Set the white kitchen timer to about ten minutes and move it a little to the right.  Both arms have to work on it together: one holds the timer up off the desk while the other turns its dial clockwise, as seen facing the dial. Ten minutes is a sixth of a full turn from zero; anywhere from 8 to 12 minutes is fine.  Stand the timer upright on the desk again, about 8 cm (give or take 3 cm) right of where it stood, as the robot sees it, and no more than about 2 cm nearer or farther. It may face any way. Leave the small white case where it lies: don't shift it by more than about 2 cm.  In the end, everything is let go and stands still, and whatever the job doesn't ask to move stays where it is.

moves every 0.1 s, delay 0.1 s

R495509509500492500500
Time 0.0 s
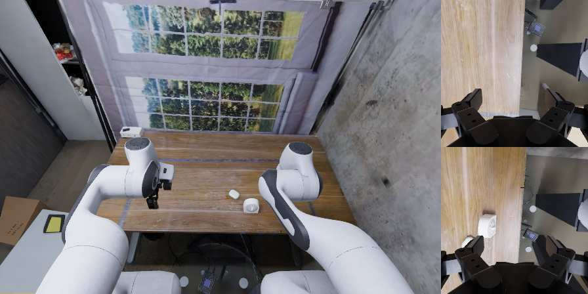C548 R562699350500600499506499400085e567614233 L439697350499600501503501400085e443614232

R489518517500484500500
R484526525500478500500
R481533529499474500500
R482535529499473500500
R484535529499472500500
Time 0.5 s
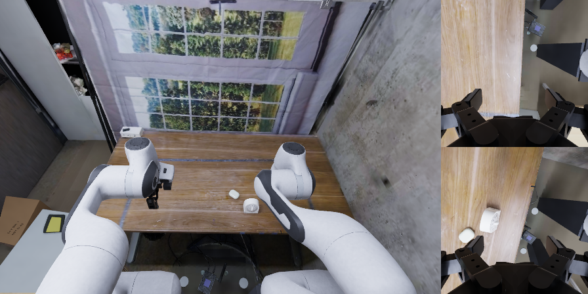C548 R558704355500600500526500403085e568611239 L439697350499600501503501400085e443614232

R486534529499472500500
R487533529500472500500
R488533527500472499500
R489533526500472499500
R489533524500471499500
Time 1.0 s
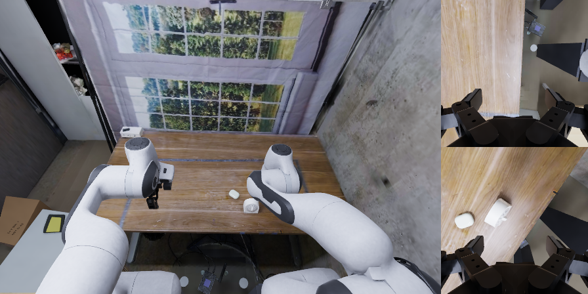C548 R553716364499600500556500417085e569607254 L439697350499600501503501400085e443614232

R490533523500471499500
R491533521500471500500
R492533520500472500500
R493533518500472499500
R493533517500472499500
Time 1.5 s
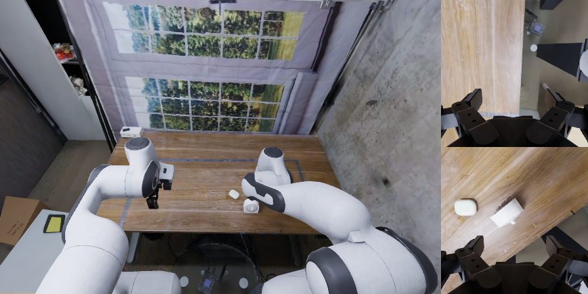C548 R549727369499600499581500441085e568606268 L439697350499600501503501400085e443614232

R494534515500472499500
R495534514501472500500
R497526511501479500500
R498524510501481500500
R498521508501482500500
